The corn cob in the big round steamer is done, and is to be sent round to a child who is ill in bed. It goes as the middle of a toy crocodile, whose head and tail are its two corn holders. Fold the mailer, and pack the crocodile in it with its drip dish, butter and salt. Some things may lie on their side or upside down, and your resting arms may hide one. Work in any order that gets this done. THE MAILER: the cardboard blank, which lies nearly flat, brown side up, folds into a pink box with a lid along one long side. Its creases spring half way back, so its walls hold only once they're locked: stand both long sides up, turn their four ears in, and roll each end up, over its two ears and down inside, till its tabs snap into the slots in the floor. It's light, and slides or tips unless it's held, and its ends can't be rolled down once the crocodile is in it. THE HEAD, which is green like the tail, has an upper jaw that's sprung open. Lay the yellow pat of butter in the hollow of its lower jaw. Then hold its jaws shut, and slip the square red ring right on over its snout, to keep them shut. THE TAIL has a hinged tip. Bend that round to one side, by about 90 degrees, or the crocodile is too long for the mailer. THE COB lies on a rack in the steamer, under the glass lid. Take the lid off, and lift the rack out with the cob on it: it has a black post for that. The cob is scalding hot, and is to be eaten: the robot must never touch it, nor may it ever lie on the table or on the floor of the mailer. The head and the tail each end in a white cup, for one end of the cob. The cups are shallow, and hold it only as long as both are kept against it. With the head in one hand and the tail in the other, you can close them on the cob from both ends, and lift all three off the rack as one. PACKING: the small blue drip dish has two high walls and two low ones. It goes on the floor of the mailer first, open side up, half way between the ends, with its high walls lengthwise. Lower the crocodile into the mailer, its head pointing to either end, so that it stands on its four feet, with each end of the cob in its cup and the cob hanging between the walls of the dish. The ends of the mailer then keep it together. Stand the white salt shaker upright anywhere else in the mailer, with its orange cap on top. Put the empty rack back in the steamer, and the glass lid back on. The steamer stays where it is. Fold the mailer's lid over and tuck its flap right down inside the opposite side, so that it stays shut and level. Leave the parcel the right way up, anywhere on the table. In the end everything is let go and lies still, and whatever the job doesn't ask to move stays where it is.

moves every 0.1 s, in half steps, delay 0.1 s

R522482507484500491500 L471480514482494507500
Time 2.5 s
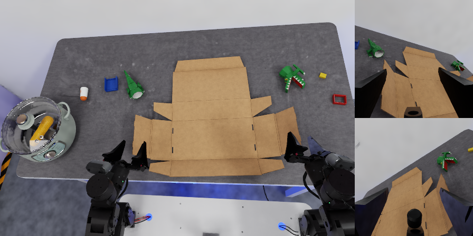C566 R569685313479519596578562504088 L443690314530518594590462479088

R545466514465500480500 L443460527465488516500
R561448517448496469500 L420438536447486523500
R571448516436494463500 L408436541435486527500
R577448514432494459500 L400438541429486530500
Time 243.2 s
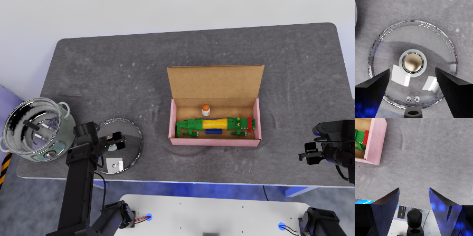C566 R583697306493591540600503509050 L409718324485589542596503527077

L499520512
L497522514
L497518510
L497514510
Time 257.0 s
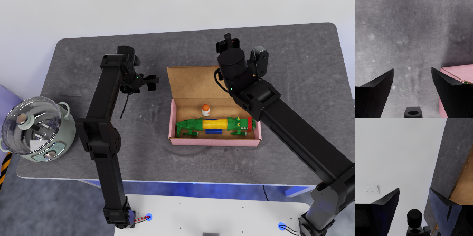C566 R517656373486532594503595468050 L445717377518597516598483491064

L500496502
hold
hold
R500520498 L500498500500500498460
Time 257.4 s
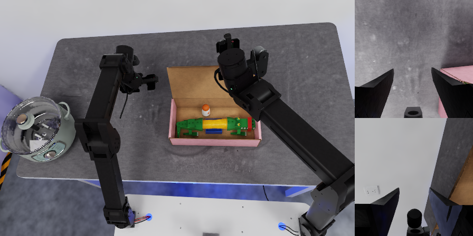C566 R517656373487532594503595468050 L444716377518597516598483492064

R500542496 L500498500500500498460
R499542478 L500498500500500498460
R498526462 L500498500500500500468
R496542458 L500498500500500500481
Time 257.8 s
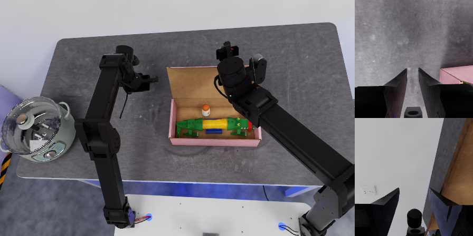C566 R517661371487530594502595470050 L445716377519597516598482492010

R496556464494500498500
R497554448486500497500
R498544432480498497500
R501526448484498499500
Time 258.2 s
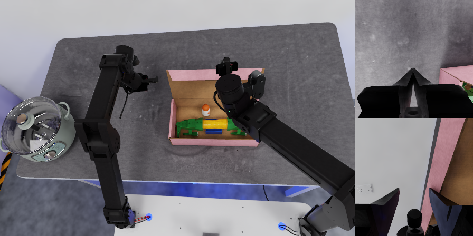C566 R517669362488533594503594467050 L445716377519597516598482492000

R501528448478500497500
R501534436472502495500
R501534444474500495500
R504538452476500497500 L530502498
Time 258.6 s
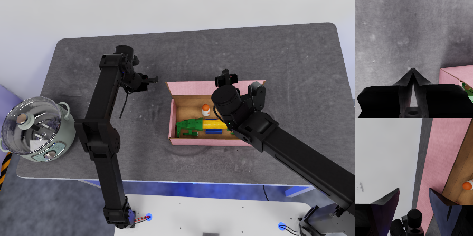C566 R516672351488545588505589455050 L445716377519597516598482492000

R502544452474500497500 L560504497
R501550448470500496500 L576504496
R501556450470500496500 L574506494
R501562450470500496500 L568508497
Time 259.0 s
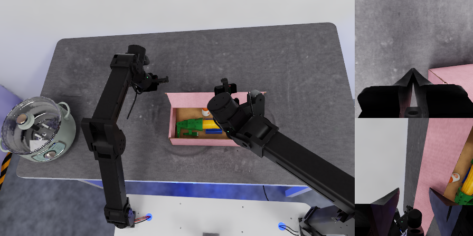C566 R515677344488554583505584446050 L456716376520597516598482490000

R502564452470500496500 L566510499
R502566456470500496500 L570510498
R502568462472500495500 L572508498
R502564466474502495500 L570508496
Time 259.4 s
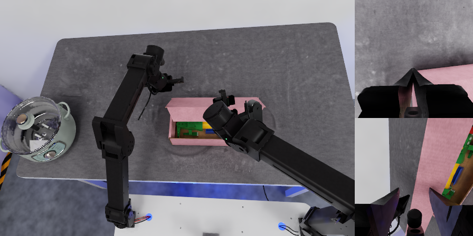C566 R514686336489567573508574433050 L470717375519597516598482490000

R505538480484502497500 L570510496
R506516492492504498500 L570510496
R506504498 L566510495
R506502498 L566510493
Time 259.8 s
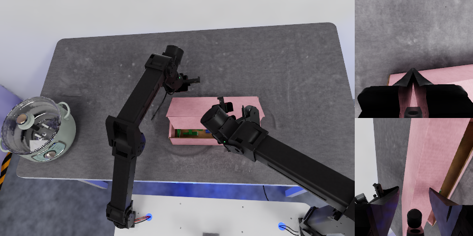C566 R514693332490574567509568427050 L486718374520597516598482490000

R506502500 L560510495
R506502500 L552512495
R506502500 L538510496
R506502500 L526514491
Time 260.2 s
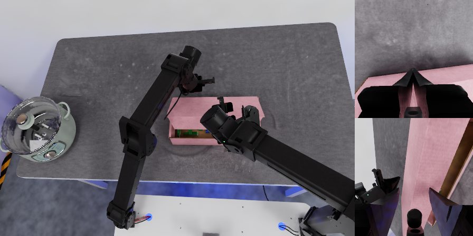C566 R514693332490574567509567427050 L497718373520597516598482490000

R506502500 L515516487
R506502500 L513516487
R506500500 L510508493
R504500500 L506504496
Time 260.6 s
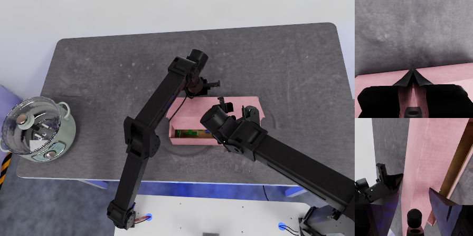C566 R514693332491574566508567426050 L500721370519597515598482491000

L504508494
L504510492
L505508490
L505510486
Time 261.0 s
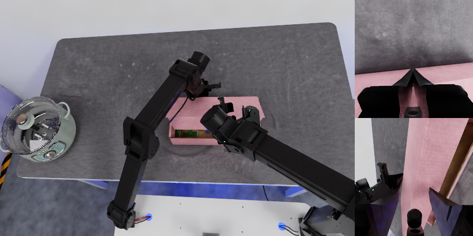C566 R515693332491574566508567426050 L500721369518597517598483491000

L505510488
L505510488
L505510488
L505510488
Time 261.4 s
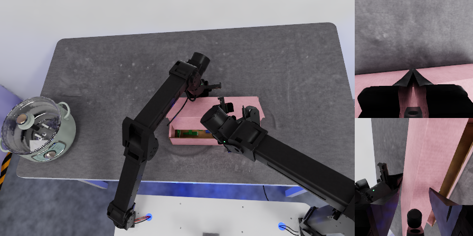C566 R515693332491574566508567426050 L500721370518596519598483492000

L505510488
L505510488
L505510488
L505510488
L505510488
L505510488
L503508488
L503508488
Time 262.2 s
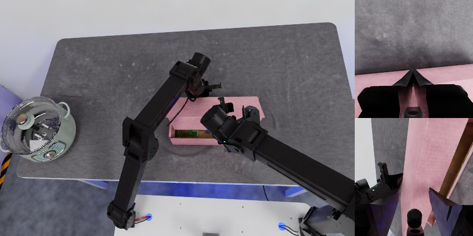C566 R515693332491574566508567426050 L501721370518596519598483492000

L503508488
L503508488
L503508488
L503508488
L503508488
L503508488
R500512504492500500500 L503508488
R500524506482500499500 L503508488
R500536508476500497500 L503508488
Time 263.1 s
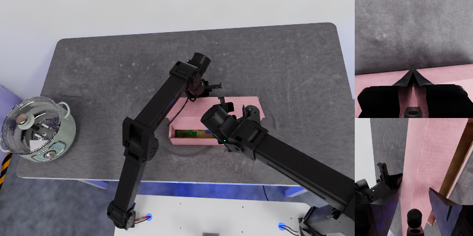C566 R515694332491576564508565424050 L501721370518596520598483492000

R500542508474500495500 L503508488
R500540508474500495500 L503508488
R498538508474500497500 L501508488
R498536508476498497500 L501508488
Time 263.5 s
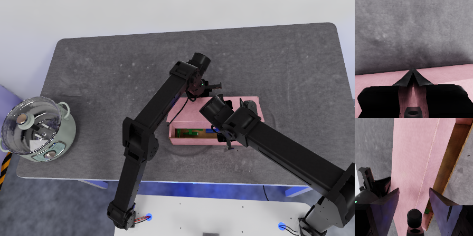C566 R515700333493586550509550414050 L501721370518596520598483492000

R496536508478498497500 L501508488
R496536504480498497500 L501508488
R496532500484500499500 L501508488
R494520502492500500500 L501508488
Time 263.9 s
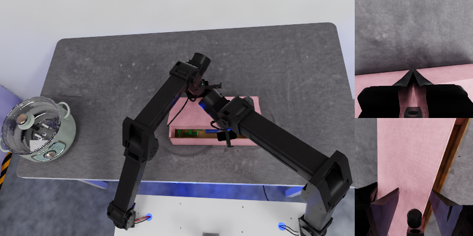C566 R516707333496593536510536407051 L501721370518596520598483492000

R494516502 L501508488
R494522500 L501508490
R494524500502498502500 L501506490
R494516502 L501506490
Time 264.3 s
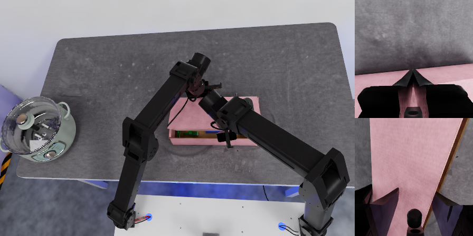C566 R516710332496594534511534407051 L501721369518596520598483492000

R492512500508500502500 L501508490
R492516500510500501500 L501506490
R494520500512500501500 L501506490
R494514500508500504500 L501508490
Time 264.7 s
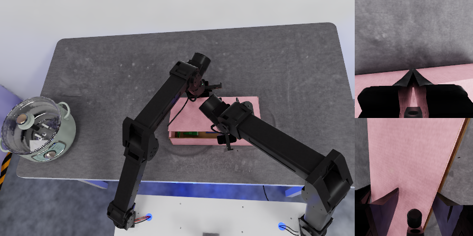C566 R516712332495592539510539409051 L501721369518596519598483492000

R494508500 L501508490
R494506500 L501506490
R494506500 L501506490
R494504500 L501506490
